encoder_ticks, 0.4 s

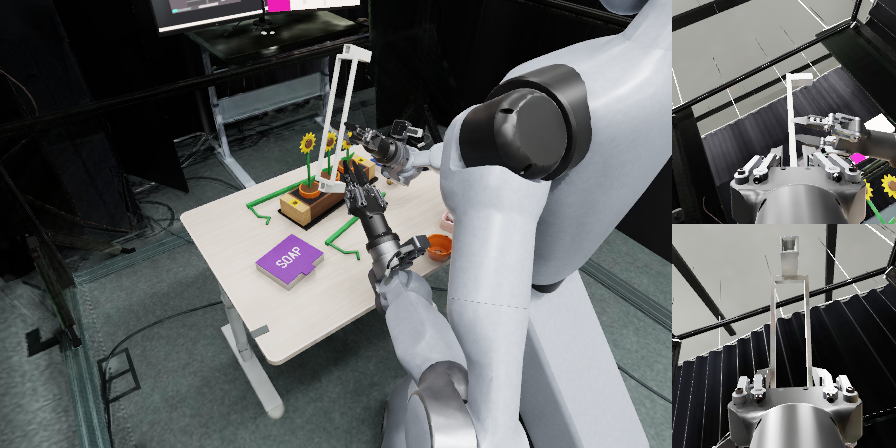R joints -28 74 -31 67 83 24 -71, 436 147 368, 2 76 66, 96 16 -22, 56. L joints 101 -59 -12 -114 34 -30 -50, 346 178 319, 87 -18 46, 6 -89 -45, 27. Camera -252 611 825, 62 -41 -67, -56 -83 -1
1735,2890,1692,2815,2990,2323,1238,56,3195,1381,1907,750,2431,1712,1482,27

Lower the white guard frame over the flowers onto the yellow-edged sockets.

1733,2889,1693,2821,2990,2325,1243,15,3190,1394,1918,750,2429,1717,1473,26
